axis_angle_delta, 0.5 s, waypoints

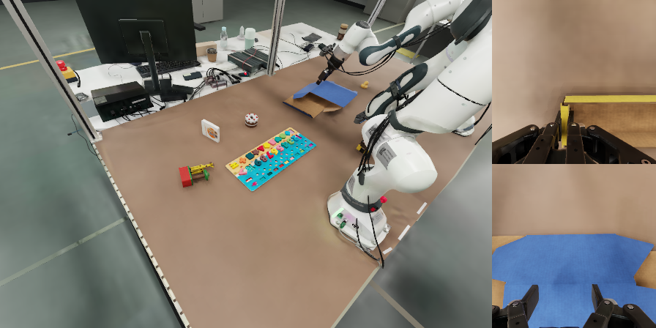R 612 -52 106, 31 5 -95, 16 -99 0, 72. L 145 163 22, -1 0 -100, 0 -100 0, 10. Camera -58 1153 752, 48 -46 -75, -63 -77 8

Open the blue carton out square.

right position: 10.0 1.3 -2.2; rotation: 0.13 -0.96 0.24 6.2; gripper: 8.0
left position: 0.0 -0.2 1.0; rotation: -0.08 -0.91 0.40 0.6; gripper: 2.2
